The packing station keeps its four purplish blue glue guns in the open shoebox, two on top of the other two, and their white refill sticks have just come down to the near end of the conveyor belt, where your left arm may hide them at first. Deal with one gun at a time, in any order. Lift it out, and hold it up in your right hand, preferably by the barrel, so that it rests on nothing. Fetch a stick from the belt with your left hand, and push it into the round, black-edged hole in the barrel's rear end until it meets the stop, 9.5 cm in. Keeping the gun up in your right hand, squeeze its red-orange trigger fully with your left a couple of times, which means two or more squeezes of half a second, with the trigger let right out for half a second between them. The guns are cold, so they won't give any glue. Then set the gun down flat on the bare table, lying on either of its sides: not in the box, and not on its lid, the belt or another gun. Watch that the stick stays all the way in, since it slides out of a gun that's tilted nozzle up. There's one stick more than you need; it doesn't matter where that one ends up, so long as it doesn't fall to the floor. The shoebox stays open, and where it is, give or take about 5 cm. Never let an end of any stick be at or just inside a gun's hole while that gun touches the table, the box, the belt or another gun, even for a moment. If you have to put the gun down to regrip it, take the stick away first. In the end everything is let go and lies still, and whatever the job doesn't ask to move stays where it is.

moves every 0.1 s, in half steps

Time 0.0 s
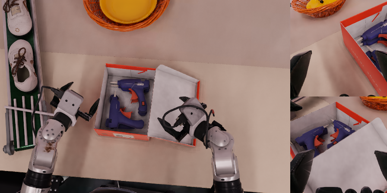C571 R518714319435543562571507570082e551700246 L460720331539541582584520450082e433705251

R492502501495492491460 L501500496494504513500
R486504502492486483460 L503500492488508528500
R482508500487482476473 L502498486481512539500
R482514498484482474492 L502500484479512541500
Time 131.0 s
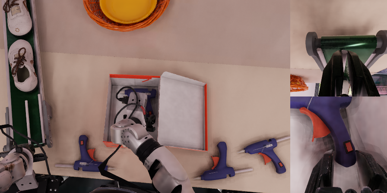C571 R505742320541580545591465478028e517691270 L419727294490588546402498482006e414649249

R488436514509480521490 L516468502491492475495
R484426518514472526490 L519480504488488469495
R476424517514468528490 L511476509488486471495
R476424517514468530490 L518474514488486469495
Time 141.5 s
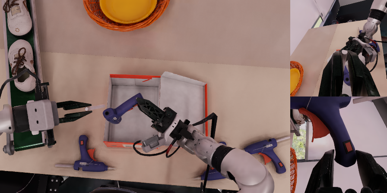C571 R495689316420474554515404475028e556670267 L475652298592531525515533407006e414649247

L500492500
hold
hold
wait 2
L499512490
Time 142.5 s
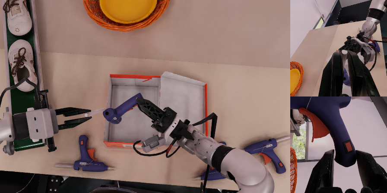C571 R495689316420474554515404475028e556670267 L475655296592529527516534407006e414648243

L503516496
L502516498
L502514498
L500514498
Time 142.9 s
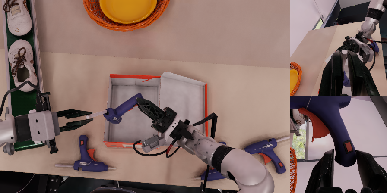C571 R495689316420474554515404475028e556670267 L475656295592528526516534407006e414648242

L499514496
L501512496
L501510494
L503510492
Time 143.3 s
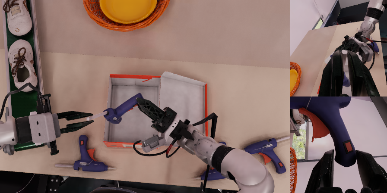C571 R495689316420474554515404475028e556670267 L475657294592528526516534407006e414647241

L503510492
L503510492e496510497
L503512494e496512499
L502518498
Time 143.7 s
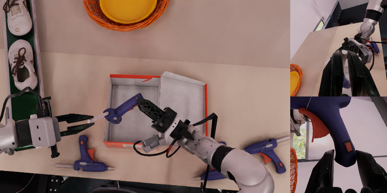C571 R495689316420474554515404476028e556670266 L476657293592528526516536408006e414648240

L500522502494498503495
L502514500
L502512498
L500512498
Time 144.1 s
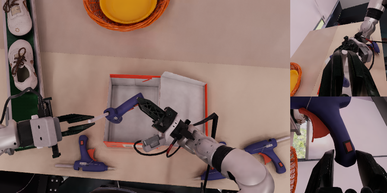C571 R495689316420474555514404475028e556670266 L476657293592527527517535408006e414649240

L500510498
R498498498 L500510498
R498498498 L500508498
R498498498 L500508500
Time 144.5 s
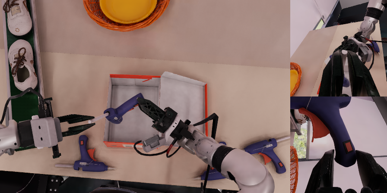C571 R495690316420475555514404476028e556671266 L476658293592528527516535408006e414648240

R498496498 L500506500
R498496498 L500506500
R498494498
R498496498
R498496498
R498496498 L498498512490502497496
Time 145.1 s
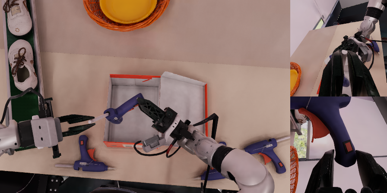C571 R495690316420475555513404476028e556671266 L476658293592528527516535408006e414649241

R498496498 L495496525479504495496
R498496498 L489492538469506492495
R498494498 L485490542466504490495
R498494498 L486492544468502490495
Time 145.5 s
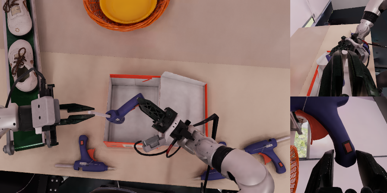C571 R495690316420476555513404476028e556671266 L476658298594529516511517402006e414650250

R498494498 L486494544471500492495
R498494498 L488498534481500494495
R498494500 L491502525490498497495
R498496500 L496514517
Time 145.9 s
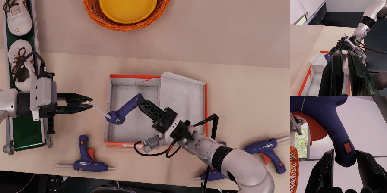C571 R495690316420475555513404476028e556671266 L475658302596527510509504401006e415652256

R500496500 L500524514
R500494500 L506540513502494502495
R501508504 L511540511506496499495
L513548508506496499495
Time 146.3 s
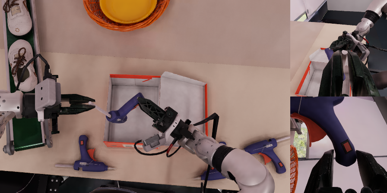C571 R496690317421476556512404476029e557670266 L475665304596527511511503401006e415653257

L511550509506498501495
R493492495 L511542507
R493486493503496506490 L509540509
R489482491505494507490 L507540509499496506496
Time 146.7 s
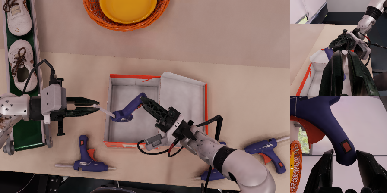C571 R498693318422480559508403477030e557671266 L477670304596525511509507401006e415654258

R487480490505492507490 L505540509497496506496
R482478488505492509490 L505538507495496507496
R480476488505490509490 L503536508495494507496
R480474486505490509490 L503538508495494507496
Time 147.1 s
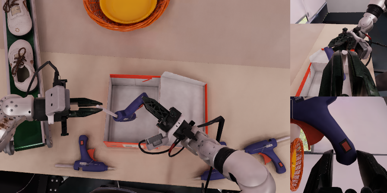C571 R499694318423481560506403478030e557671266 L478672304596525511509508401006e415655259

R480472486506488511490 L503536508495494507496
R478470487506488511490 L501538508495496509496
R478468485506488513490 L501538506495496509496
R476468483506488513490 L499534506493494507496
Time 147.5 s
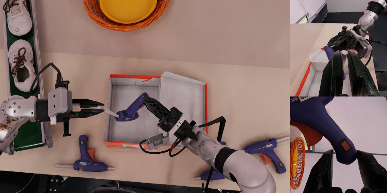C571 R499694319423482561505403478030e557671266 L478674304596525511509509401006e415656259

R474466483508488513490 L499530506493494507496
R474466483508486513490 L497526508493494507495
R474466483508486513490 L499526506493494507495
R474466483508486513490 L497526506493494507495
R474466483508486513490 L499526506493494507495
R474466483508486513490 L499526506493494507495
R474466483508486513490 L499524506493494507495
R474466483508486513490 L499524506493494507495
R474466483508486513490 L499524506493494507495
R474466483508486513490 L499524506493494507495
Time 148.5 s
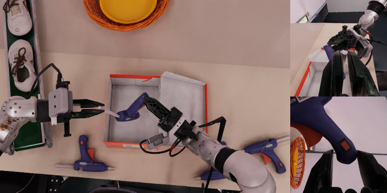C571 R500694319423482561505403478030e557671266 L479675304596525511509509401006e415656259

R474466483508486513490 L499524506493494507495
R474464483508486513490 L499524506493496507495
R474464483508486513490 L497514506493496507495
R474464483508486513490 L493502505493494509495
R474464483508486513490 L494492503491496509495
R474466483508488513490 L492486503491496507495
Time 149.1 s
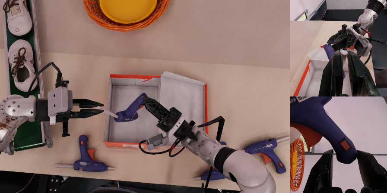C571 R499693318422481560507403478030e557671266 L478673304595528510509507401006e415655259

R478470487508490511490 L495492507493494505495
R480474488507490509490 L497500506494496503495
R483476490507492507490 L499504508496496503495
R483476490507492507490 L499504508
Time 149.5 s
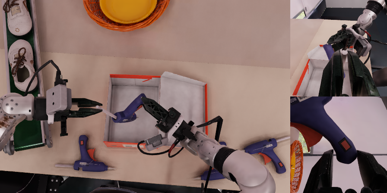C571 R498693317422479559509403478030e557671266 L478672304595530510508506401006e415655259

R485478492507492507490 L501506506
R485478492507492507490 L501506506
R485478492507492507490 L501506506
R485478492507492505490 L501506508
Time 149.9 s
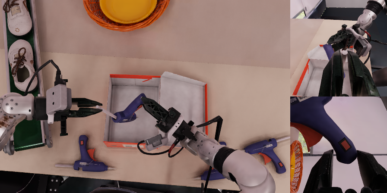C571 R498693317422479559509403478030e557671266 L478672304595530510508505401006e415655259

R485478490505492505490 L499506508498494500495
R485478490505492505490 L499506508
R485478490505492507490 L501506506
R483478490507492507490 L499506508498494502496
R483478492507492507490 L499506508498494502496
R485478492507492507490 L497508504500494498496
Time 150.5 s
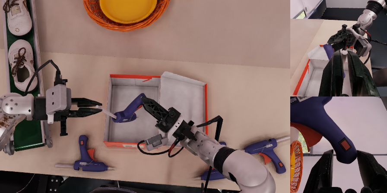C571 R498693317422479559509403478030e557671266 L477672304595530510509506401006e415655258

R485478490505492507490 L492508503503492492496
R485478490505492507490 L492508499505492489495
R485478492505494505490 L492504499506492487495
R487478492505494505490 L492504499506494487495
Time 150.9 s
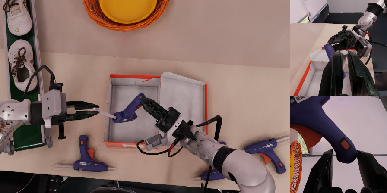C571 R498692317422478559509403477030e557671266 L476673303596523513511508401006e414654256

R487482492505494505490 L492504499506494487495
R487486492505494505490 L492504497506494487495
R487486492503494506490 L492502497506492487495
R489488491503494504490 L494502497506492485495
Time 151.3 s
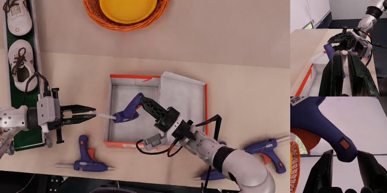C571 R497691317422477558511404476030e557671266 L474674301598516516514511402006e414654254

R489492493503494504490 L494502497506494485495
R489494493503494504490 L494500497506494485495
R489494493500494502490 L492498497508494485495
R491498493 L492498497508494485495
